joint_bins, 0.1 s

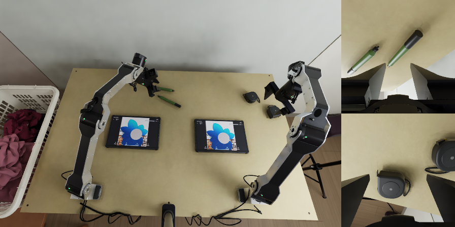R joints -18 126 111 -75 -1 52, 404 -490 83, 0 -1 -100, 95 31 0, 88. L joints -17 144 124 -41 27 49, 527 77 48, 25 -56 -79, 96 28 11, 47. Camera -4 8 792, 44 0 -90, 3 -100 2

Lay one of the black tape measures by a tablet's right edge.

127 129 129 129 128 128 255 128 128 128 128 128 128 133
